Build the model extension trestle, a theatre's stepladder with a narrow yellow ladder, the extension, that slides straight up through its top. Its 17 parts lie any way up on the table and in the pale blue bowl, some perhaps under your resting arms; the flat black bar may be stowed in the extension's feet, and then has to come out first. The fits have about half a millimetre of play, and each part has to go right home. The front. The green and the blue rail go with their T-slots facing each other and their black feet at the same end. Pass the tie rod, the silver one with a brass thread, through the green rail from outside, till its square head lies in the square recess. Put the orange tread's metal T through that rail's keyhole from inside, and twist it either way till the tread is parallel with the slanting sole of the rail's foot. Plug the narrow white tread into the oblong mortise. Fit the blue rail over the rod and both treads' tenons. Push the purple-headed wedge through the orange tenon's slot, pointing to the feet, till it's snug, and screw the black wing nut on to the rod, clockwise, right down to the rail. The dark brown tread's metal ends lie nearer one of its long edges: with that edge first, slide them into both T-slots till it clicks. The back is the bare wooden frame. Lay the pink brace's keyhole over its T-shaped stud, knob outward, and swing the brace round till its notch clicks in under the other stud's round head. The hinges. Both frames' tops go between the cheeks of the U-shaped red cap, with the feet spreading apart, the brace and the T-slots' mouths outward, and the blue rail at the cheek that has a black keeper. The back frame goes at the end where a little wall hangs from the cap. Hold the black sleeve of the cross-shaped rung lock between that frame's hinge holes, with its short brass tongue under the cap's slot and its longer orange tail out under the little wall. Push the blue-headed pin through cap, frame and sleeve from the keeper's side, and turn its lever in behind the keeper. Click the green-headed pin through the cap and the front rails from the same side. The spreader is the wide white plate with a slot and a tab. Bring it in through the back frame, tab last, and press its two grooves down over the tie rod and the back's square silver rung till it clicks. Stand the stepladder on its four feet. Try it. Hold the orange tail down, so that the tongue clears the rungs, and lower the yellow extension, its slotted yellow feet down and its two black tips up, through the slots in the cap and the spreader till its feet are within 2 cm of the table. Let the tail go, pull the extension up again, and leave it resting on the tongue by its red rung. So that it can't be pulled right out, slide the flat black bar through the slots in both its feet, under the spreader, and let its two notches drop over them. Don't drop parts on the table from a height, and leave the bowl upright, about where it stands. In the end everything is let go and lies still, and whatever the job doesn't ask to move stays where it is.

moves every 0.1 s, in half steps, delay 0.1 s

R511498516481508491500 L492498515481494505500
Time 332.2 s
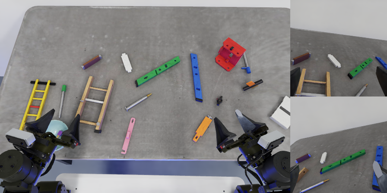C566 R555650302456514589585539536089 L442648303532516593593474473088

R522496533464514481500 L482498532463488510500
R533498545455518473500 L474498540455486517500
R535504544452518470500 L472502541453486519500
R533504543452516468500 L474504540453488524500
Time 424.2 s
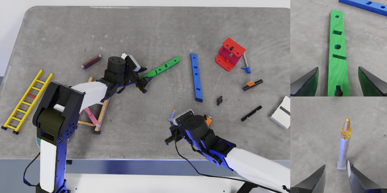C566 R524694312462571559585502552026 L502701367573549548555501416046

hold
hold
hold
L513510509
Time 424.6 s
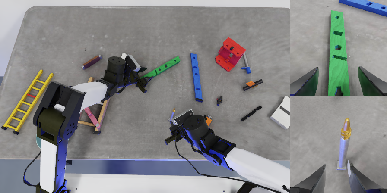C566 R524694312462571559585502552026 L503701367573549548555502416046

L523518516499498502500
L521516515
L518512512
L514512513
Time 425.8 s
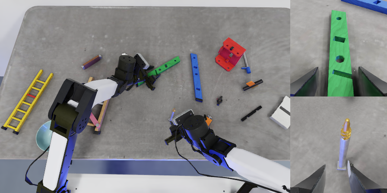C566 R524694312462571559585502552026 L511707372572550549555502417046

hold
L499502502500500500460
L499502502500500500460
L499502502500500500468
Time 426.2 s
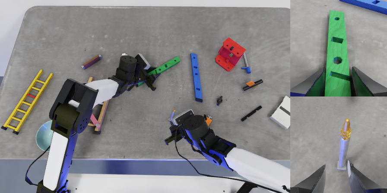C566 R524694312462571559585502552026 L511707373572550549555502417026

L498500501500500500475
L498502501500500500475
L498500501500500500475
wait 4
R536490488 L498478499
R571480478 L498456499
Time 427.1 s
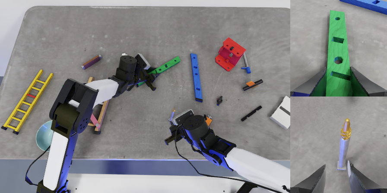C566 R528692311461569561586503551026 L511706372572550548555502417026

R574486475 L505430472
R558496476495494497500 L513416449500502500490
R527506499502478508500 L521418419500504500490
R505512519509462518500 L523428402501506502490
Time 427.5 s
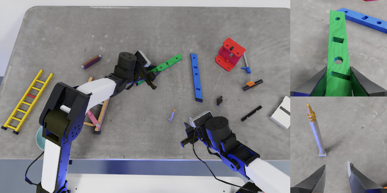C566 R538690310459569560584505553026 L513692364573549548554502416026

R486504533520454526500 L519434397
R478490539530452527500 L517434396500502500490
R480482539538454525500 L512436395500502500490
R485480537541456522500 L508440394500504500490
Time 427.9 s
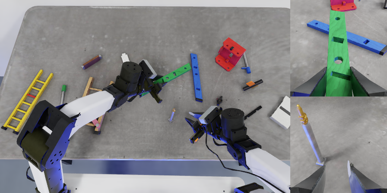C566 R536691318432550553564507576026 L517678341574550545550503414026

R491484534545458519500 L504448393
R494486531547458518500 L502454394499502498490
R499492525550460515500 L498484419
R500498521551462513500 L497510445
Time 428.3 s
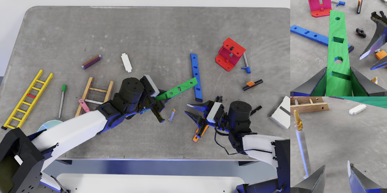C566 R536691324417531546547493588026 L518672324577549542547502412026

R498498507533476507500 L497514476
R497494497516488504500 L498498494
R496498493504494501500 L501486502
R498504494 L499490502
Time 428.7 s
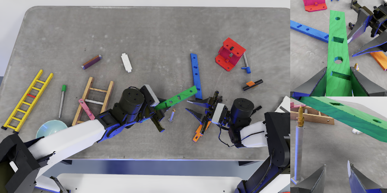C566 R536691326412521542538480590026 L517675321575550543549502413026

R498506494 L500492500
R498506494 L500492500
R498506492 L498492501
R498506492 L498492501
R500506492 L500492500
R500506492 L500492500
R498506492 L500492500
R498506492 L498492501
R498506492 L498492501
R498506492 L501494502
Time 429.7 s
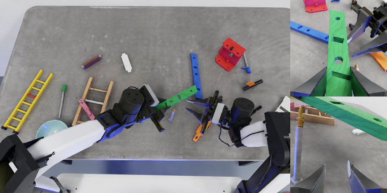C566 R537691327412521542538480590026 L517674321575550543549502413026

R498506492 L501494502
R498506492 L500494500
R498506494 L500494500
R499504496 L501494502
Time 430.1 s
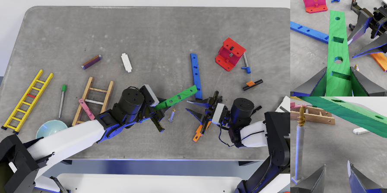C566 R536691326411521541537481591026 L517674321575550543549502413026

L501494502
L500494500
L500494500
L501494502
L499494502
L501494502
L500494500
L506494490
L513494480
L516492475
L513492478
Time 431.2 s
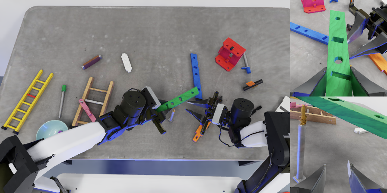C566 R536691326411522541537481591026 L520674317576550543548502412026

L509494487
L503496495
L500496500
L500502500
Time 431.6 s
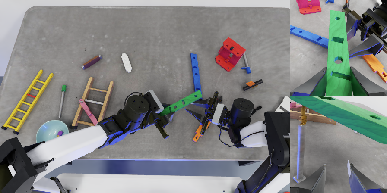C566 R536691326411522541537481591026 L521674316575549543549502413026

L500508500
L500510500
L501512502
L501512502
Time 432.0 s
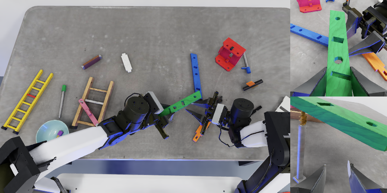C566 R536691326411522541537481591026 L521676316575549543549502413026

L500512500
L498506501
hold
hold
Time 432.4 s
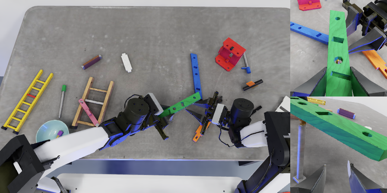C566 R536691326411522541537481591026 L521678316575549543549502413026

hold
L501504502
L501510502
L499514502
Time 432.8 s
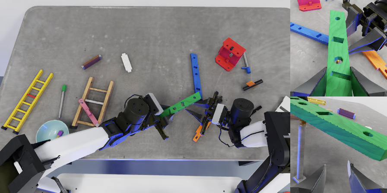C566 R536691326411522541537481591026 L521678316576549543549502413026

L499512502
L501508502
L500508500
L500512500
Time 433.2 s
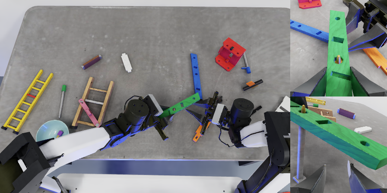C566 R536691326411522541537481591026 L521680316575549544549502413026

L500514500
L500514500
L500514500
L501514502
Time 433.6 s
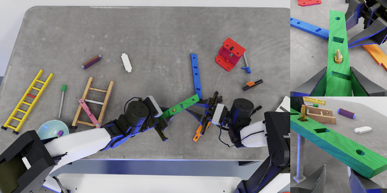C566 R536691326411522541537482591026 L521683316576549544549502413026

L500514500
L499512498
L498510499
L498510499
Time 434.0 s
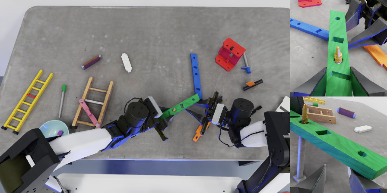C566 R536692326411522541538482591026 L521684316576547544549503413026

L497510497
L497510497
L497510497
L497510497
L497510497
L497510497
L497508497
L497508497
L497508497
L497508497
L497510497
L497510497
L497508497
L497508497
L497508497
L497508497
L497508497
L497508497
L500500500500500500490
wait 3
L499530498
L499558498498500501490
L499576498
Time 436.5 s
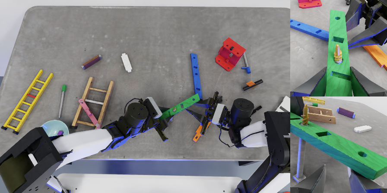C566 R536691326411521541537481591026 L522685317578543545549503413026

L492592492493498510490
R503506503 L484588488488498516490
R505508505495506497500 L477602484483498521490
R505508505495506497500 L472614481480498524490
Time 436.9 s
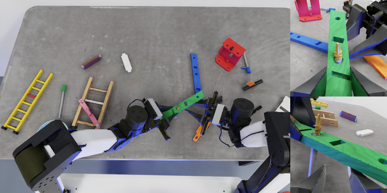C566 R536691325411521540536481591026 L525685319582533547549504413026

R503506503 L469622478479498529490
R503506503 L466626474476498532490
R502506501 L461630473475502536490
R502506501 L459636472471506539490
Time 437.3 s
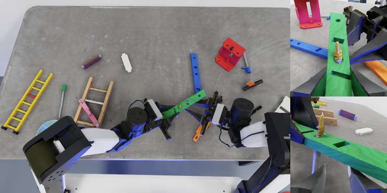C566 R536691325411521540537481591026 L527685320584526547548505412026

R502504501 L458636470471506539490
R503504503 L456636469470502542490
R503506503 L456636469469498544490
R503504503 L456636469469498544490
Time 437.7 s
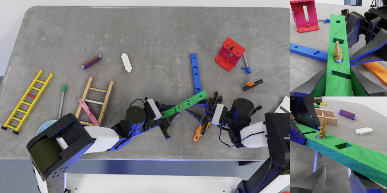C566 R536691325411521540537481591026 L527685320586525545546505411026

R503504503 L454636467469498544490
R503504503 L454636467469498544490
R503504503 L454636467469498544490
R503504503 L454636467469498544490
R503504503 L454636467469498544490
R503504503 L454636467469498544490
R503504503 L454636467469498544490
R503504503 L454636467469498544490
L454634467469498544490
L454634467468498542490
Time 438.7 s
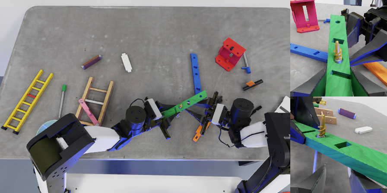C566 R536691326411522541537482591026 L527685320586525545545506411026

L500500500500500500490
L500500500
L495522495495500505490
L495522495495500505490
